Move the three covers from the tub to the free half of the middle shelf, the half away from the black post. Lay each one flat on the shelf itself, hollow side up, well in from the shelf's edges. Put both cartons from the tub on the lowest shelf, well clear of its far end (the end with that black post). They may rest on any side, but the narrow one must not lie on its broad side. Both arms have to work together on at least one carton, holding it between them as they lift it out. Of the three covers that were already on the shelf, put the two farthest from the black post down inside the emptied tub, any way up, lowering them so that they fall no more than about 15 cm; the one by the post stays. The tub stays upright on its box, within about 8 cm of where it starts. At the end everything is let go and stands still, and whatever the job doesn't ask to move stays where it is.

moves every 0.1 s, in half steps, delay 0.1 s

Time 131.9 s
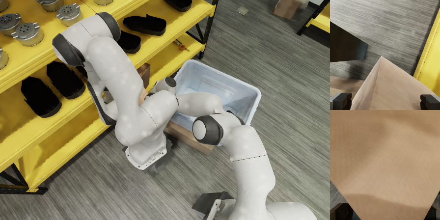C565 R472772392450586507523506597076e552669307 L436768370502600499409503540076e438616367

R454564502516498506500 L498562510514504502500
R466568494509500500500 L500562504509508500500
R474556488505502497500 L504552500504510498500
R476542487 L505540497502510499500
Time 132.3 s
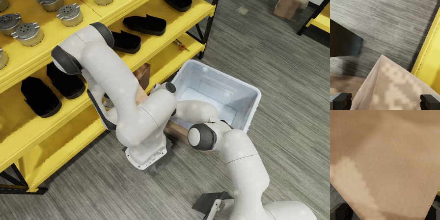C565 R471782394447584512525502597076e549680303 L435777371502600503408501540076e431626368

R474522488 L505522496502510499500
R472506487 L502508495503508501500
R471500485 L498500496503508501500
R470498483500494496500e475498490 L496498497504508503500
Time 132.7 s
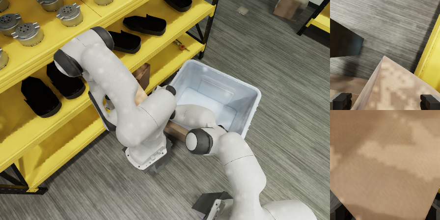C565 R471785394448584514526501596076e547685300 L435780370503600503409502541076e430630369

R470498483500494496500e476498491 L496498497504508503500
R470498483500494496500 L498498496504508503500
R472498482 L499498494503506501500
R476498482 L506498495
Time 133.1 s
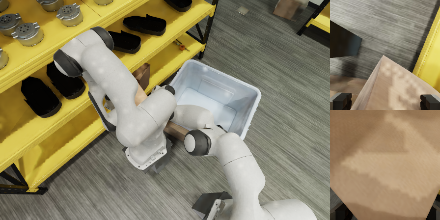C565 R470785394449585514525499597076e546685300 L434780370502600504409500542076e430630369

R480500485 L509500496
R482500486 L513500498
R482500486 L513500498
R482500486 L513500498
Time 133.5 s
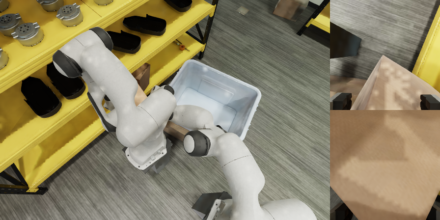C565 R470785394449585514524499597076e546685300 L434780370502600504409500542076e429630369

R482500486 L513500498
R482500486 L513500498
R482500486 L513500498
R482500486 L513500498
R482500486 L513500498
R482500486 L513500498
R482500486 L513500498
R515480495 L508502498
R548458504500500500500 L502504499
R576430502 L505502506501500497500
R599406495499500498500 L506500513501492497500
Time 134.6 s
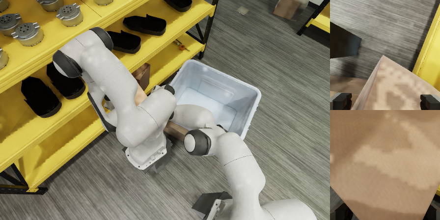C565 R472783395449584516524497597076e549680302 L435780371503600505410501544076e429630369

R623380488497502495500 L503498521503486496500
R641366480497502493500 L499498527503480496500
R651358473496506491500 L497498537506472495500
R656356466497510488500 L496498544506468495500
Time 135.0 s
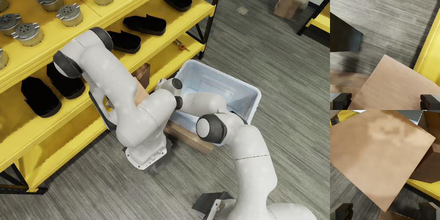C565 R484765400449584518525494597076e559660309 L438780376506600508408502540076e429630368

R663366452495514489500 L495498555510460493500
R667376441492520488500 L494498562511456490500
R678416409482528486500 L492500568510452489500
R687450385475534485500 L494504567510450489500
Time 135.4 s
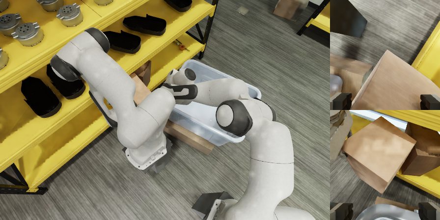C565 R501745398452586520530494595076e572637309 L440778385509598516403505525076e426631365

R694472367471540485500 L494508567509450487500
R700480361471546485500 L496510566511450486500
R702478360472552482500 L493512565510452484500
R701474363472554482500 L491514566510452484500
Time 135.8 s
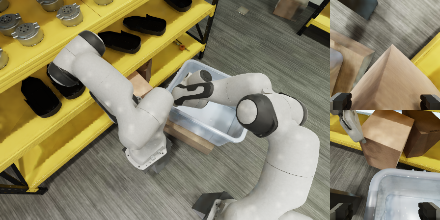C565 R526742383460590516548506587076e582619302 L443778398514596526401513504076e422634361

R698468362474556482500 L489516565510454484500
R696464363474558483500 L488518563510456484500e462554467
R696464363474560483500 L487520557510462484500e465554468
R695466361476562482500 L486520551511466486500
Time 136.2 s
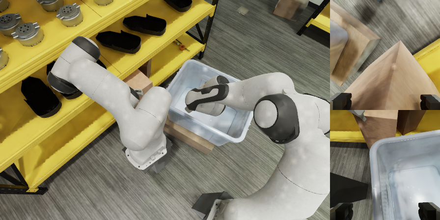C565 R546739371468594514565512575076e586607294 L444778407516593534403521490077e419638358

R695466359475564481500 L484520541508472489500
R691466357474564482500 L483520535507476492500
R687464357474566483500 L483518521504482494500
R682462356473568486500 L485516510501486497500
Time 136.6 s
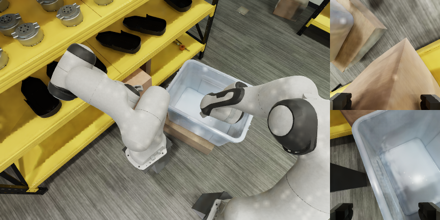C565 R570735357478597510583513553076e589597285 L444779413518590540405526483077e416643355

R679456354474572488500 L483516501499488498500
R673452352475574490500 L483514497499490498500
R666442351477580489500 L483514497497490499500
R659432350480584490500 L483514497497492499500
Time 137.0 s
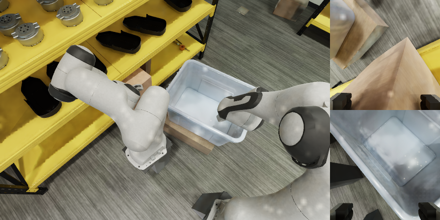C565 R594730343486599505596513524076e589589274 L444779414518590541406527482077e415644355

R650426349481588489500 L485512496498492501500
R642422347482588491500 L487510495
R632426349486588489500 L490506494
R625430352488588488500 L492502493
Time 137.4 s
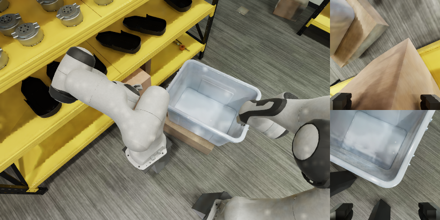C565 R616720328492600502598508483076e589582261 L443781414517589541406528479077e415646354

R608440363492580488500 L497500493
R593450370495572489500 L497498493
R570462385497560493500 L497498493
R553470397497552495500 L499498494
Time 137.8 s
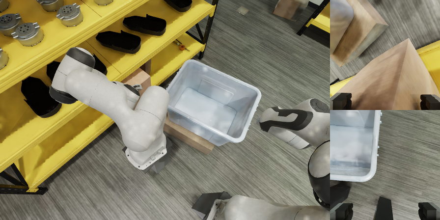C565 R632712316499600501588502452076e589578250 L442781414517589541407528478077e414646354

R528484418498538496500 L499498494
R510494433497526499500 L499498494
R498500444497518499500 L500498496
R495504447497514499500 L500498496
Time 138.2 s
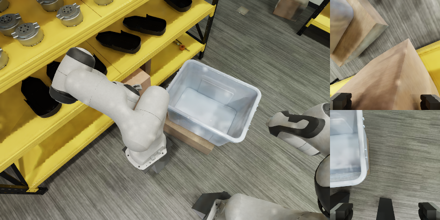C565 R636709312500600501582501443076e588577245 L442781414516590541407528477077e414646354

R496504449497512499500 L500498496
R496504449498512501500 L500498496
R496502453498510501500 L500498496
R496500464500508500500 L500496496
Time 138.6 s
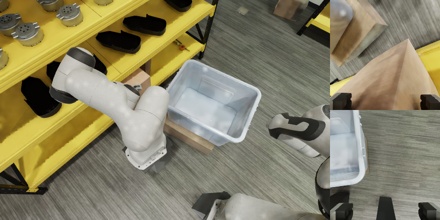C565 R636710308500600500579500439076e587576243 L442781414516590541406527477077e415646354

R496500478 L500496496
R497500493 L500496496
L501496497
R503504505 L503496496
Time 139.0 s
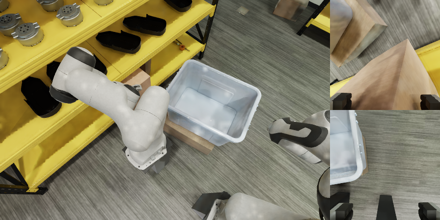C565 R636709305500600500578500438076e586576240 L442781413516590541406527478077e415646355

R503504505 L504496498
R503506505 L504496500
R503506505 L508494503
R502506504 L509494505
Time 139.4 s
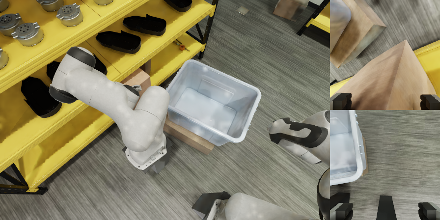C565 R636709305500600501578500438076e586576240 L441781413515590540406526478077e415646355

R502506504 L509494505
R502506504 L509496505
R502506504 L506496504
R502506504 L505498502
R502504504
R501502506
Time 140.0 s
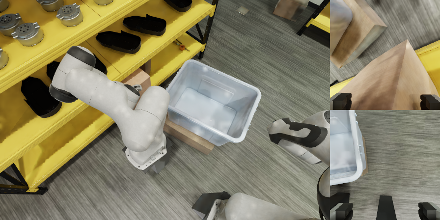C565 R636710305500600500578500438076e587576241 L442781413516590540406526478077e415645355

R501498506
R501498506
R500498504
hold
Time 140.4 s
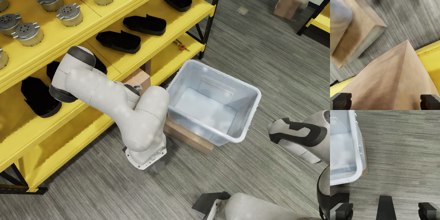C565 R636710306501600501578500438076e587576241 L442781413516590540406526478077e415645355

hold
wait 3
L505492491499502498500
L508482481498502496500
L515482462493506490500
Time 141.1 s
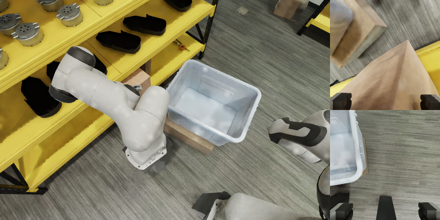C565 R636710306501600501578500438076e587576241 L443780412518590540406528478077e414644353

L520482444490510485500
L523492427485514478500
L524502420484518476500
L526498428495532489500
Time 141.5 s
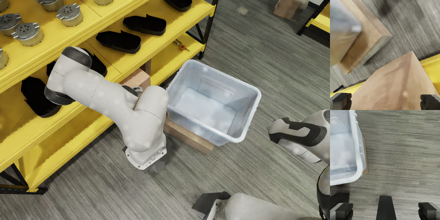C565 R636710306500600500578500438076e587576241 L447779402530590531409537481077e413641349

L525494440506546504500
L530486446518562516500
L536480450524572522500
L535474461529580528500
